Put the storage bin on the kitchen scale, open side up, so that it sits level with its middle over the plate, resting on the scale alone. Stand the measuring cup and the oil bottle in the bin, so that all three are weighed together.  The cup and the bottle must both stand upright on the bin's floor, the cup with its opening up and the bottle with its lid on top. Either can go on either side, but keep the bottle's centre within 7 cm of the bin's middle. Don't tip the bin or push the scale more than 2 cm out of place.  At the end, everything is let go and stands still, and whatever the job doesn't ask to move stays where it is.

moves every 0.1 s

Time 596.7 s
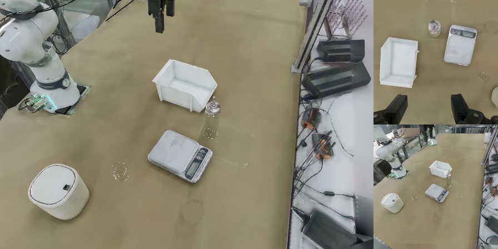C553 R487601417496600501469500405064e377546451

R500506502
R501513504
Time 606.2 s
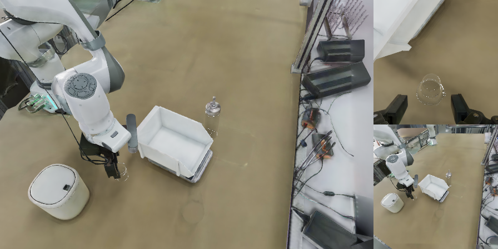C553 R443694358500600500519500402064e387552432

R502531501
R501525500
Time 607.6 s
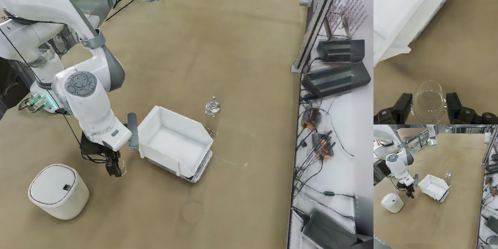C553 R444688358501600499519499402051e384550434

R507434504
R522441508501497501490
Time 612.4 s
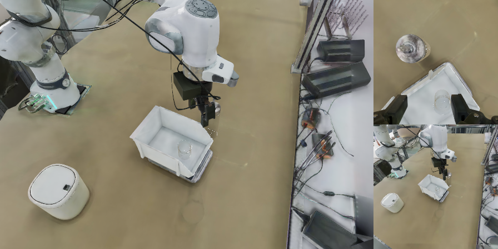C553 R512662388501600500544500410065e406559437

R526462534
R525475533
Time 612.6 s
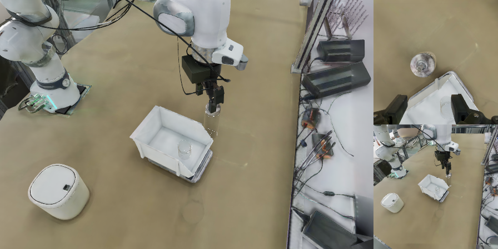C553 R518655395501600501544500410065e408559439

R523487529
R515500518
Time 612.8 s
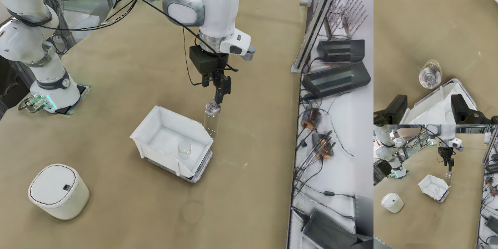C553 R523654401501600501544500410065e410561440

R508503510
R501501502
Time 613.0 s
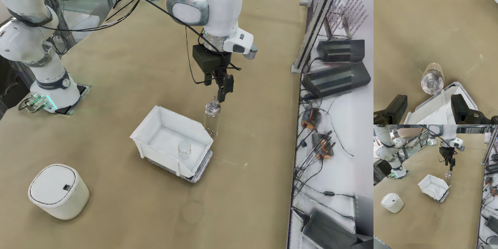C553 R524654403500600501544500410065e411561440

hold
R499498499
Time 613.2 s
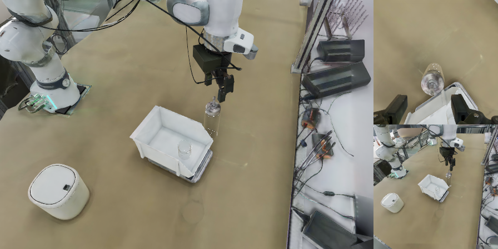C553 R524654403500600500544500410065e411562440

R499499499
R499499499
hold
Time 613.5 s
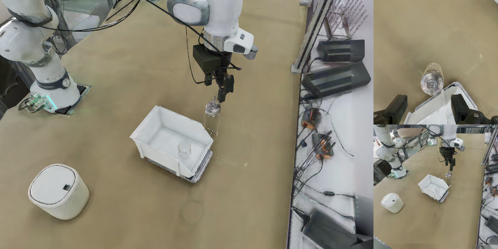C553 R524654403500600500544500410065e411562440

hold
hold
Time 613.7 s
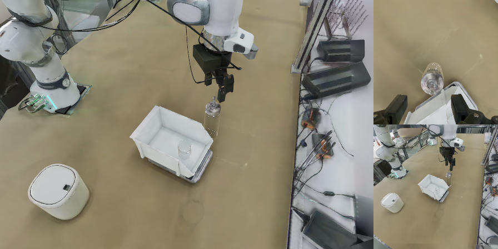C553 R524654403500600500544500410065e411562440

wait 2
R500506500
R501513500
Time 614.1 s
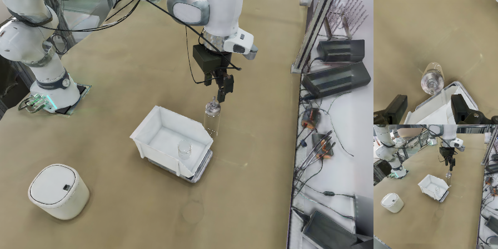C553 R524655403500600500544500410065e412562440

R502531500
R503542500
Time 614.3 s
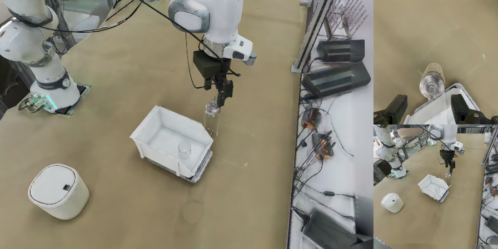C553 R524662403499600500544500410065e413563440

R502541500
R502530500
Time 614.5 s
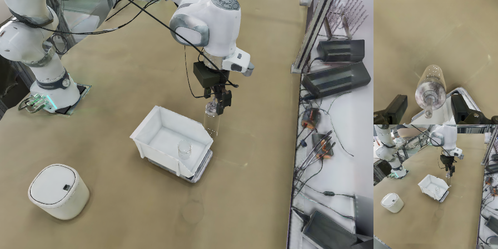C553 R524671403499600500544500410065e415565439

R501517500
R501514500
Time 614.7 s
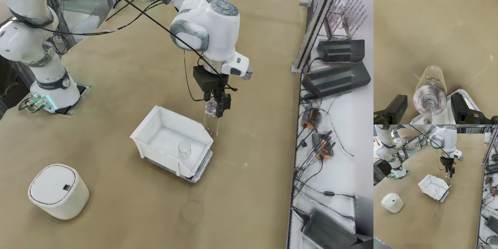C553 R524674403499600500544500410065e416566439

R501508500500500499460
R501504501500500500460
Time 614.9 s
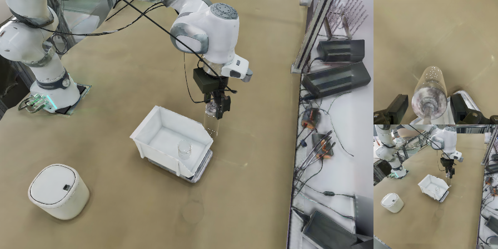C553 R525675403500600500544500410059e416566439

R500500501500500500460
R500500501500500500460
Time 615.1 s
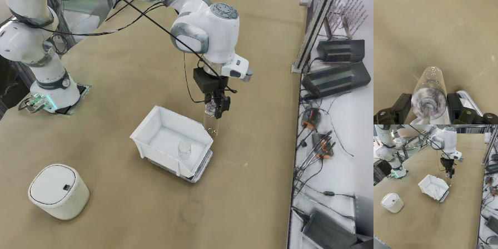C553 R524675403499600500544500410053e416566439

R500500500500500500460
R500500500500500500460
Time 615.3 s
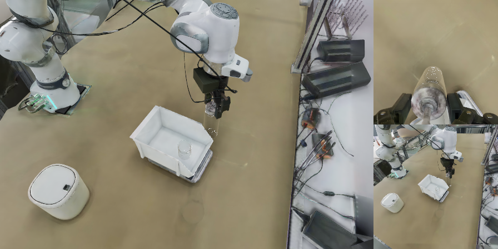C553 R524675403499600500544500410053e416566439

R500493500500500500460
R500486500
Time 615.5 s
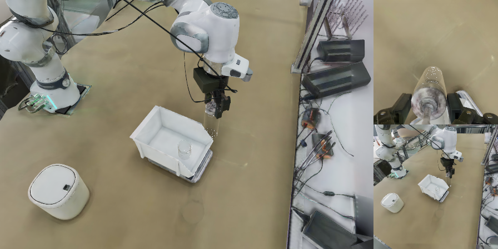C553 R525674403500600500544500410053e416566439

R500467500
R499453500
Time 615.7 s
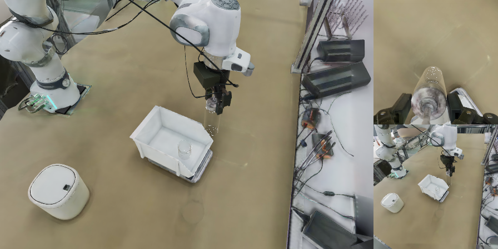C553 R525667403500600499544500410053e414564440

R498439500
R496435499
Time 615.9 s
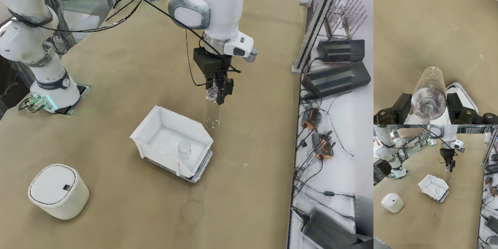C553 R524653403500600499544499410053e411562440

R489439495
R482445492
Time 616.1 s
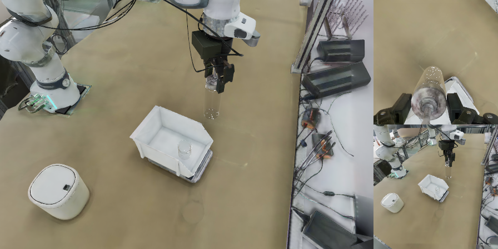C553 R522641402500600499544500410053e408559441

R470463486
R463477482
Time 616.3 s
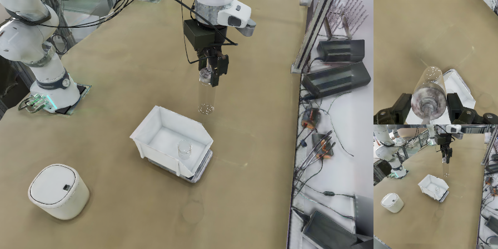C553 R515633398499600500544500410053e403556441

R450495476
R443501473
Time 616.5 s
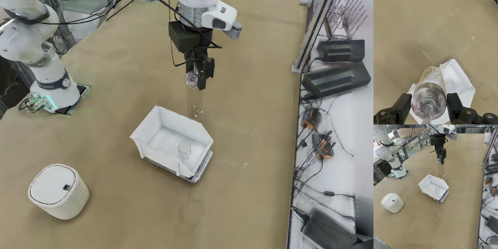C553 R504632393499600500544500410053e395552442

R445505476
R453506480
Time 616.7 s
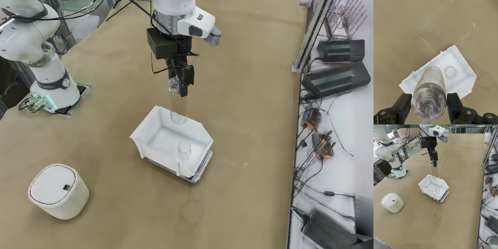C553 R493633388499600500544500410053e387549443

R471506487
R482505491
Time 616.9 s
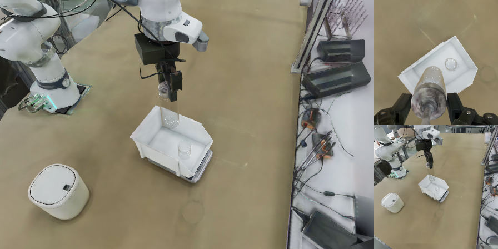C553 R487635385499600500544500410053e383548444

R494501497
hold
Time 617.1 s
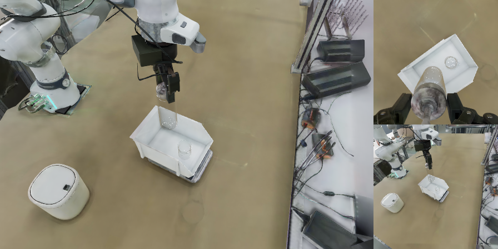C553 R486635385499600500544500410053e383548444

hold
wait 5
R497507499
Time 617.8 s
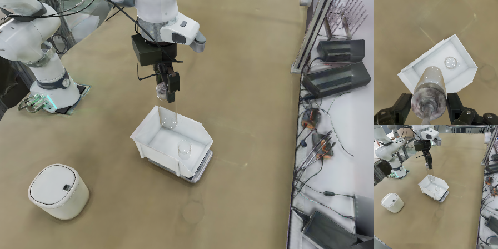C553 R486635385499600500544500410053e382548444

R494513497
R490528494
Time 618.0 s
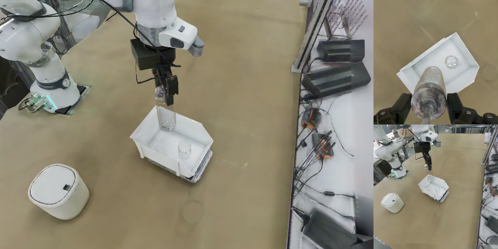C553 R484639384499600500544500410053e382548444

R488536493
R492544496
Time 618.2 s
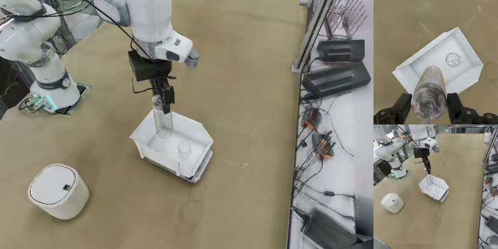C553 R482647383499600500544500410053e382548444

R499545498
R503538499
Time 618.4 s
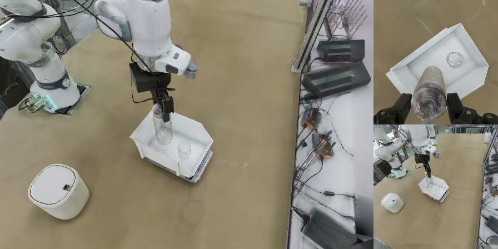C553 R482656383499600499544500410053e384548443

R502531499
R501519500
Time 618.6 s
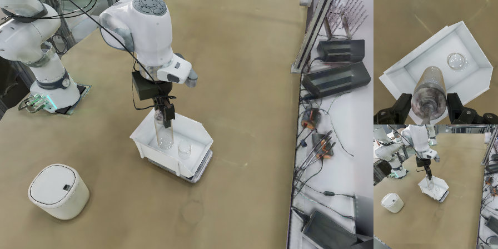C553 R482662383499600499544500410053e386549442

R500514500
R501507500
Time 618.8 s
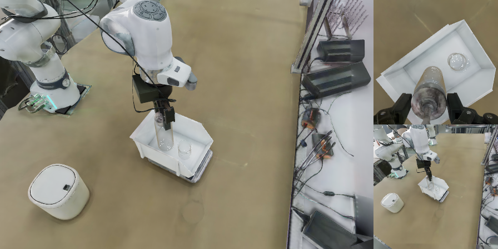C553 R482664383499600499544500410053e387549442

R501502500
hold
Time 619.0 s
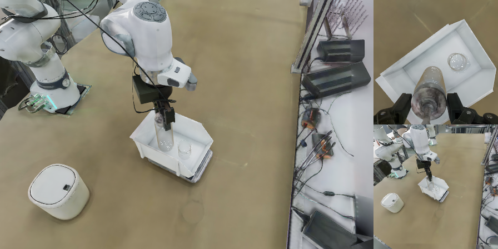C553 R482665383499600499544500410053e387549442

hold
R500500500501500499514
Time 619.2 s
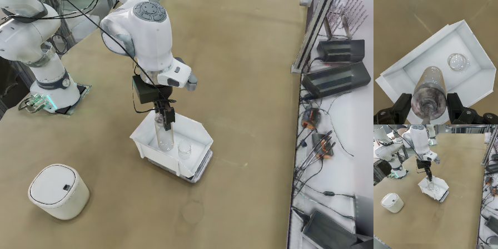C553 R482664383500600500544500410053e387549442

R500501500501500500512
R500494499500500500512
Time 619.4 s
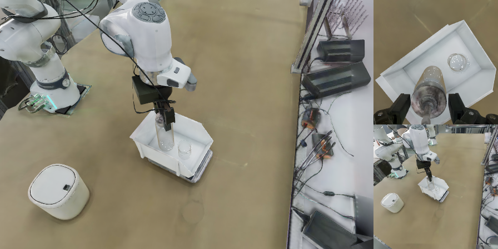C553 R482664383500600500544500410060e387549442

R500486500500500500507
R499468500
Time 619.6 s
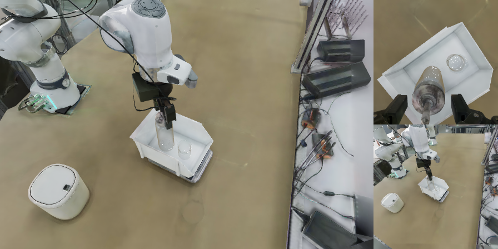C553 R482660383501600500544500410064e385549442

R498455501
R498449500
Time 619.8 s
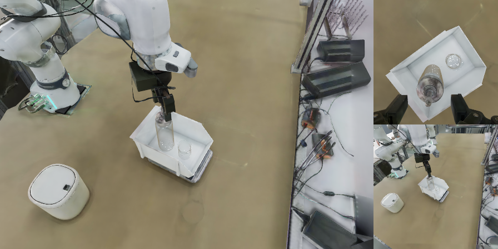C553 R482650383501600500544500410064e382548444

R498452500
R499468500
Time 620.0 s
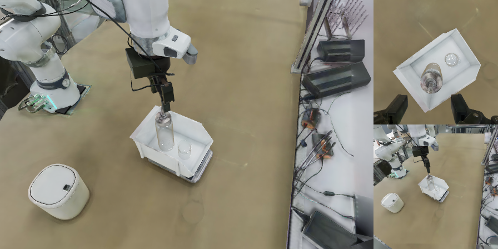C553 R482640383501600500544500410064e380547445

R499481500
R500495500
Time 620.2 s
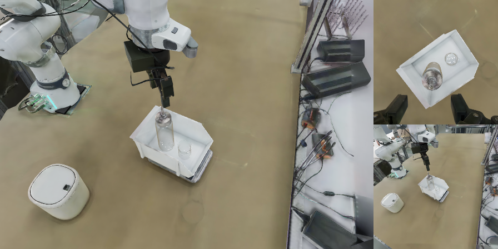C553 R482637383501600500544500410064e380547445

hold
hold
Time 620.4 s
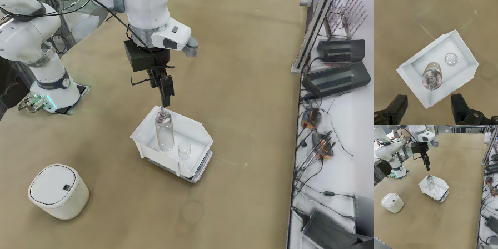C553 R482637383500600500544500410064e380547445

hold
hold
hold
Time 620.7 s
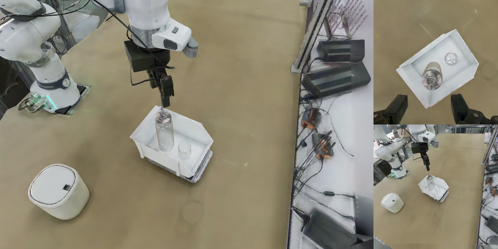C553 R482637383500600500544500410064e380547445

hold
hold
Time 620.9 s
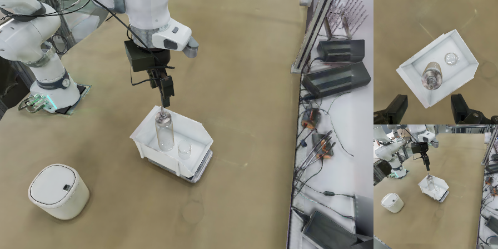C553 R482637383500600500544500410064e380547445

hold
hold
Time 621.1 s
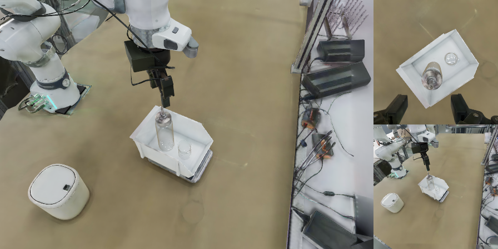C553 R482637383500600500544500410064e380547445

hold
hold
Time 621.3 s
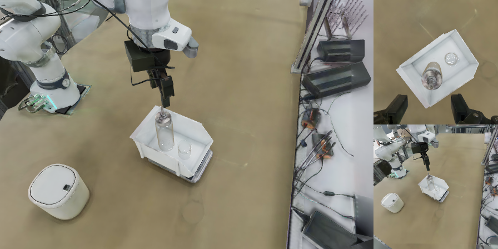C553 R482637383500600500544500410064e380547445

hold
hold
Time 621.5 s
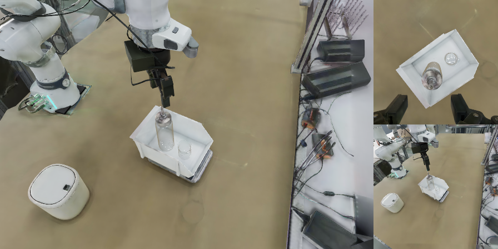C553 R482637383500600500544500410064e380547445

hold
hold
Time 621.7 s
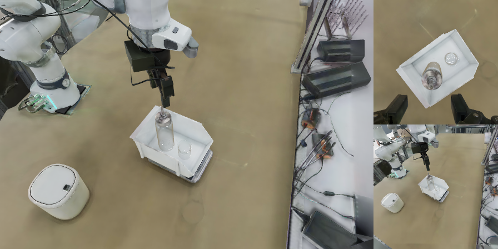C553 R482637383500600500544500410064e380547445

done
